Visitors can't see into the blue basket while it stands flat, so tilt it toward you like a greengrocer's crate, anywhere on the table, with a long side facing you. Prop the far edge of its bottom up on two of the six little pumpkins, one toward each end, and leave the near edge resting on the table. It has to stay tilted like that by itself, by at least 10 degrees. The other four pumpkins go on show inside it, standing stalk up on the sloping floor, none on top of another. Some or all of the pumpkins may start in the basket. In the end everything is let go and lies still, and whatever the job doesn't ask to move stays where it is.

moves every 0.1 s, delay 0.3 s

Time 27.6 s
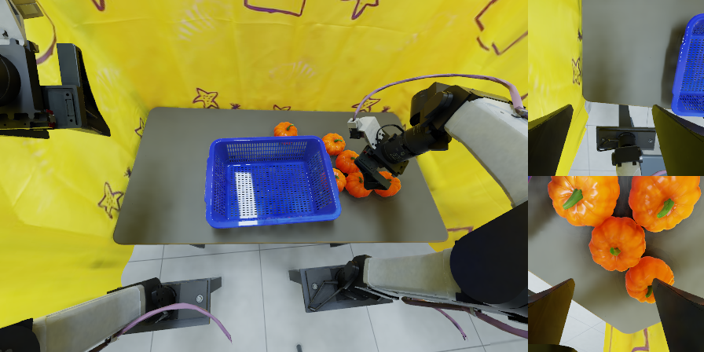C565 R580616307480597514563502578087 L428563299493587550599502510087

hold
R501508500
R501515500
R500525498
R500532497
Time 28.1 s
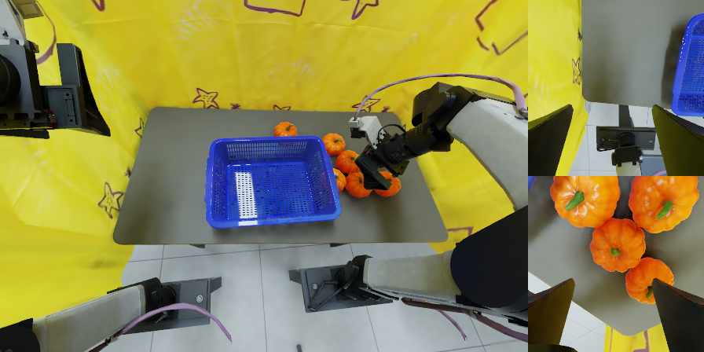C565 R580616308479597516563501578087 L428563299493587550599502510087

R500532496
R499530496496500501500
R499527497496500501500
R499526496496500501500
R500524498496500501500
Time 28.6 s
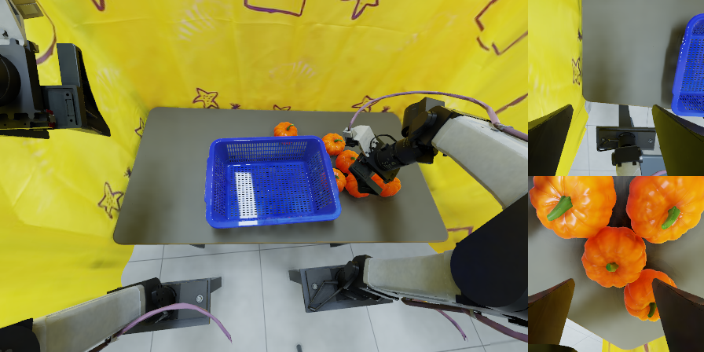C565 R580626308480596519563498577087 L428563299493587550599502510087

R500523501496500501500
R500518501496500501500
R499512498496500501500
R499508497496500501500
R499507498497500500500
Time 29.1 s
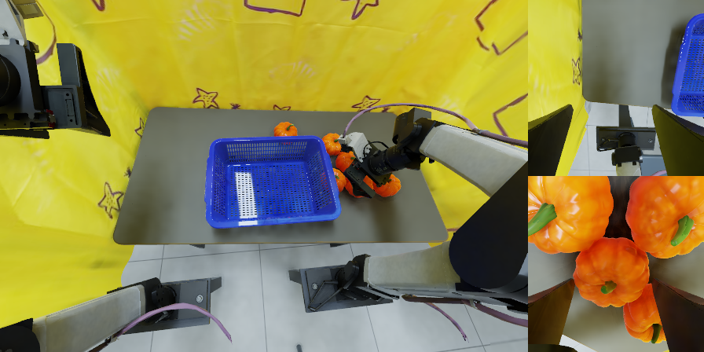C565 R580633309480596518563498578087 L428563299493587550599502510087

R499507498497500500500
R500507497497501501500
R500507497497501500500
R500504498
R500502499
hold
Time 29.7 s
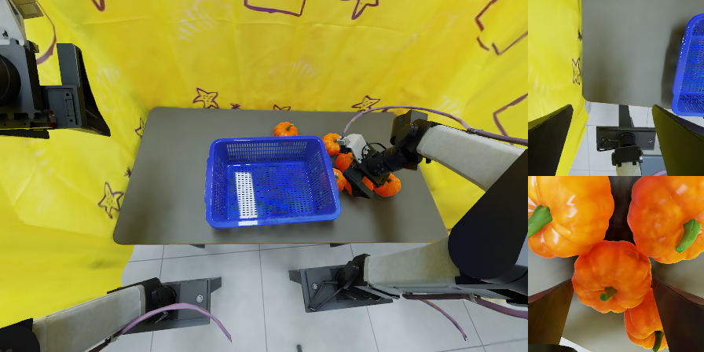C565 R580635309479596517563500578087 L428563299493587550599502510087

hold
R501500500499501500460
R501500500500501500460
R501500500500500500460
R500500500500500500460
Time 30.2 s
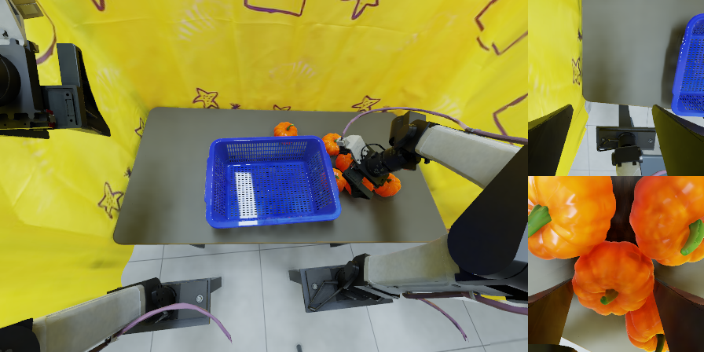C565 R580636308479597515563501577082 L428563299493587550599502510087

R500500500500500500460
R500500500500500500460
R501493502
R501486505
R502475507
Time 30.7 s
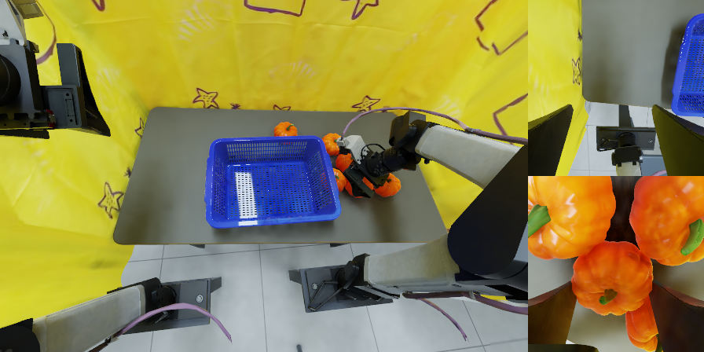C565 R580636308479597515563501577076 L428563299493587550599502510087

R504466512
R504458512504500499490
R504452510505500498490
R503455508506500498490
R502459506508500497490
R502470506507500498490
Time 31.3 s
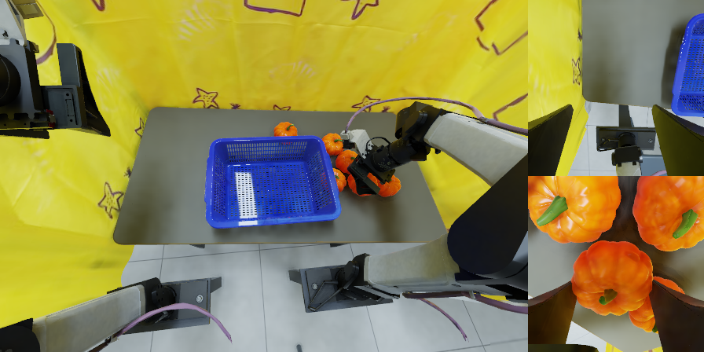C565 R580628307478597510563507577076 L428563299493587550599502510087

R502478506506500498490
R502483507506500498490
R502485506505500498490
R502485506505500498490
R502485506506500498490
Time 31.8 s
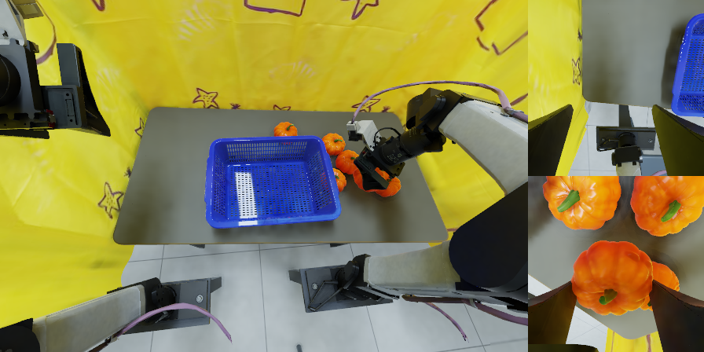C565 R580620307478597511564506577076 L428563299493587550599502510087

R501486505505500499490
R501490503504500499490
R500496502
hold
hold
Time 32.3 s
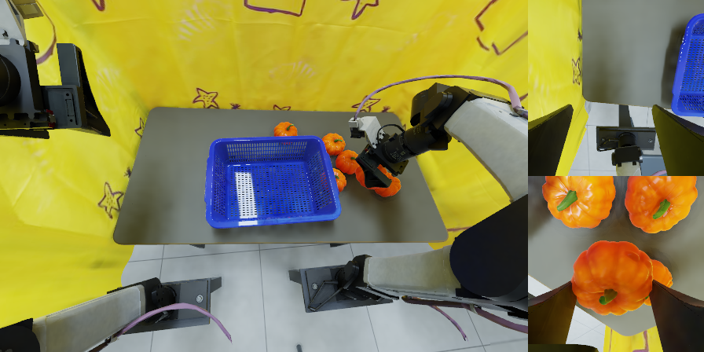C565 R581617308480597515564501577076 L428563299493587550599502510087

hold
R499493499
R499485499
R493470500
R487459501
R464466496502507499490
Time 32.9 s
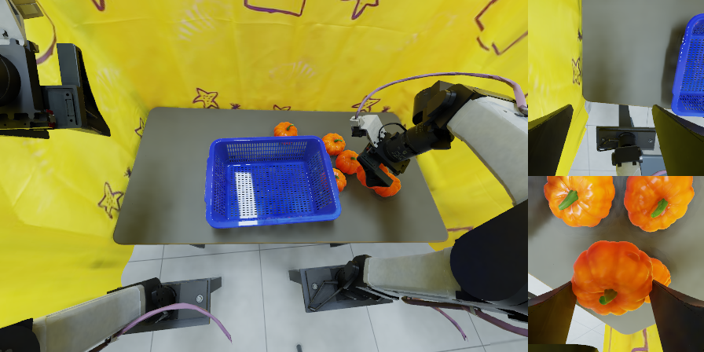C565 R580616308480597515564502577076 L428563299493587550599502510087

R444477492503514499490
R430491483500520500490
R427502476497525501490
R429509474495528501490
R431510475494530501490
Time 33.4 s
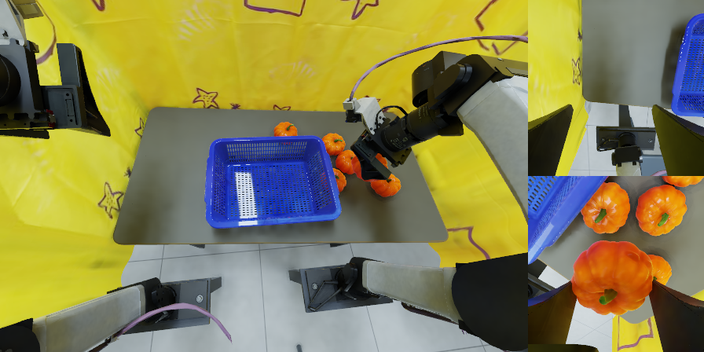C565 R567602307481596519566498575076 L428563299493587550599502510087

R438518477495530500490
R444525480496531499490
R464540483496525498490
R480551487497518497490
R497559489496512496490
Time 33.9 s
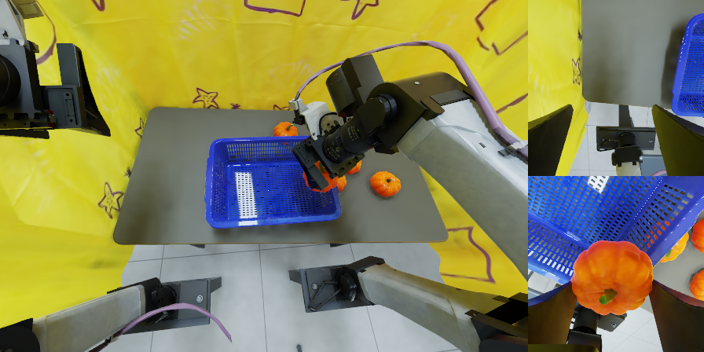C565 R535602298482596523581501559076 L428563299493587550599502510087

R504560489496507495490
R506551491496504495490
R506543491495502495490
R505536493496501495490
R505534493496500496490
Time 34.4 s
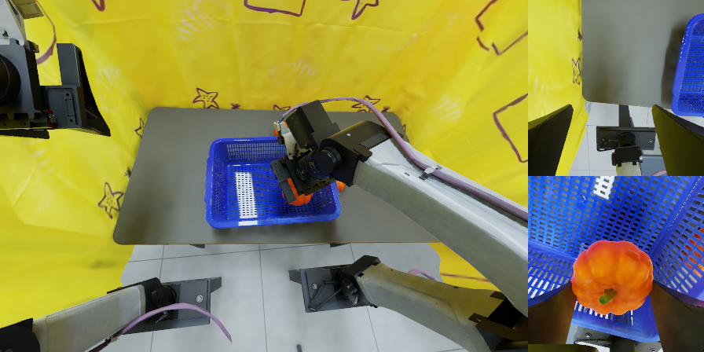C565 R527619295485595526590502544076 L428563299493587550599502510087

R505532493496500496490
R506531492496500495490
R504524494496500496490
R503518496496500496490
R503514497497500496490
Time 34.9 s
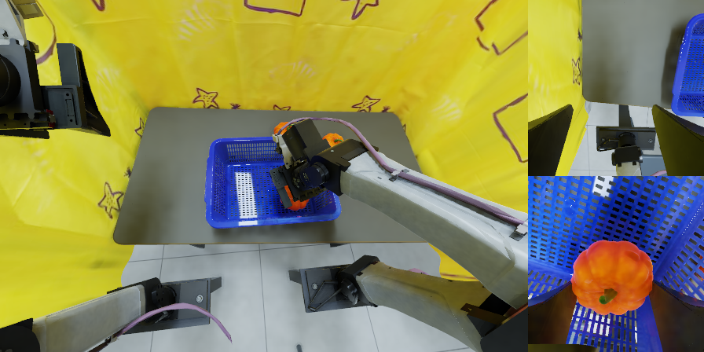C565 R527629295485596526590502543076 L428563299493587550599502510087

R503512496498499496490
R503510497498499497514
R503510497498500497512
R503510497498500497510
R503510497498499497500
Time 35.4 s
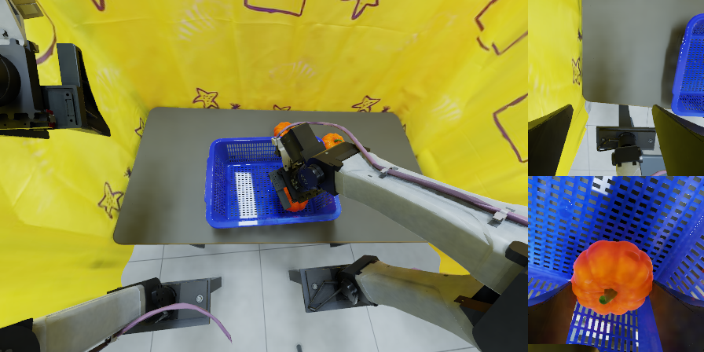C565 R527632295486596524590502543076 L428563299493587550599502510087

R503509496498499497500
R503507496499499497500
R502505496
R502503498
hold
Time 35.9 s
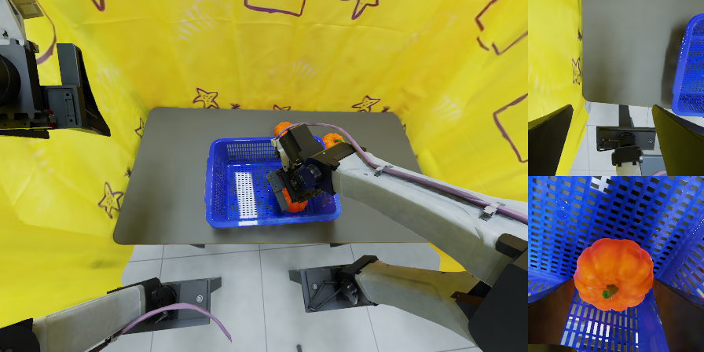C565 R527633295488596523590501543087 L428563299493587550599502510087

hold
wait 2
R498492503
R496484506
R495473509
R491463515503500502500
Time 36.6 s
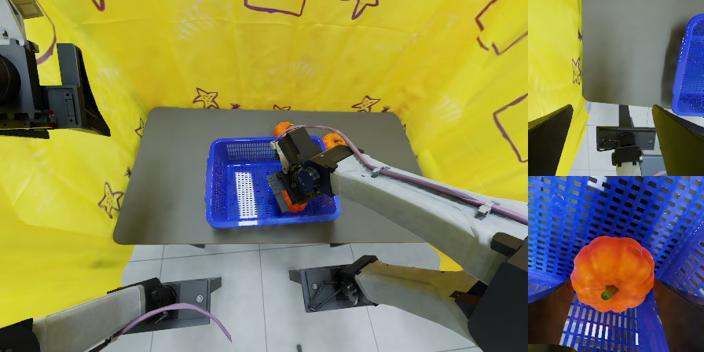C565 R528634294489597523590500543087 L428563299493587550599502510087

R492454514503500503500
R493449512504500503500
R501436513505500504500
R509425514506501504500
R535436515509501506500
